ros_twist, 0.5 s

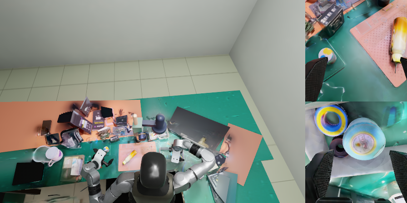R 220 -141 68, 0 -1 -100, 14 99 -1, 58. L 146 294 148, 64 -34 -69, -48 -88 -1, 80. Camera -91 17 1199, 53 2 -85, 7 -100 2

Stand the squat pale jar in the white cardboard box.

right_twist: {linear: {x: -0.067, y: -0.102, z: 0.032}, angular: {x: 0.07, y: 0.09, z: -0.51}}
right_gripper: {position: 0.052}
left_twist: {linear: {x: -0.053, y: 0.074, z: -0.060}, angular: {x: 0.38, y: 0.32, z: -0.46}}
left_gripper: {position: 0.067}
